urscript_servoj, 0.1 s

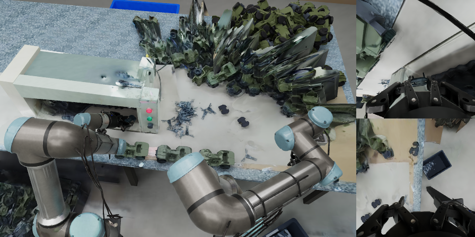R joints 25 -115 124 -98 -90 -147, 250 -525 232, 0 0 -100, -99 13 1, 87. L joints 79 -63 128 -191 -118 32, 571 203 63, 43 -56 -71, 79 61 0, 49. Camera -202 -26 1269, 54 -3 -84, -5 -100 0
servoj([0.4440, -2.0140, 2.1594, -1.7156, -1.5731, -2.5724]) # right
rq_move(1) # right
servoj([1.3844, -1.0963, 2.2297, -3.3401, -2.0598, 0.5594]) # left
rq_move(112) # left

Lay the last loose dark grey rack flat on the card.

rq_move(0) # right
servoj([1.3046, -1.3462, 2.3837, -3.2339, -1.9765, 0.4904]) # left
rq_move(230) # left
